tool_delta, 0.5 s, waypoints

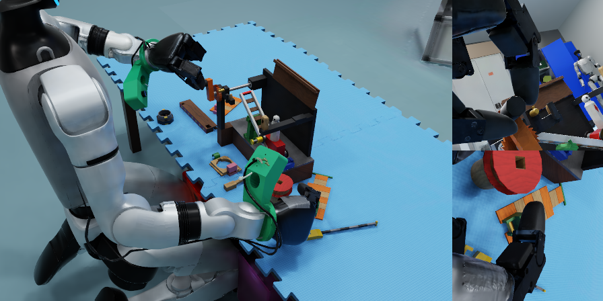R 108 580 622, -7 34 94, 100 0 8, 61, tips 2 49 128, -1 120 121, -42 46 51. L -54 480 838, 75 66 -6, -39 50 78, 17, tips -4 -77 127, -5 -100 122, -46 -48 60. Camera 655, 0 62 79, 100 0 0

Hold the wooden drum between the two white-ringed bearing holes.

R500499510504500499506t500501500i500499500m500500500 L500500500500499499507t500500500i500500500
